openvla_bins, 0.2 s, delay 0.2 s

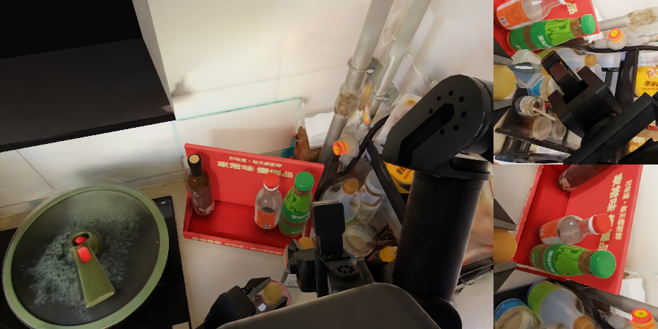R 113 158 690, -10 -14 99, 99 -10 8, 33. L 43 229 631, 67 -25 70, 65 66 -39, 35. Camera 924, 1 -53 -85

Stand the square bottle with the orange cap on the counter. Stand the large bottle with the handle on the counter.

128 130 130 128 128 128 39 132 133 131 128 129 128 39
